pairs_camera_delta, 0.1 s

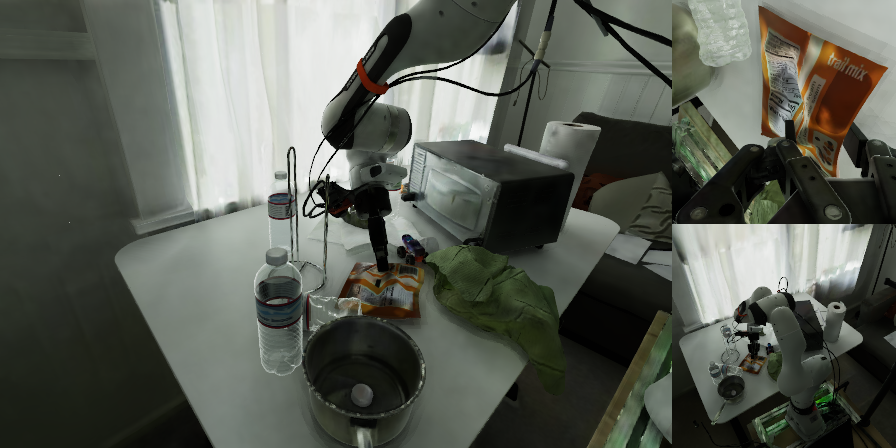R 97 89 664, 12 94 -31, 19 28 94, 43. Camera 419, 3 -89 -45

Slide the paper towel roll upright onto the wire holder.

position x=-1 y=-18 z=+4 grip=+13
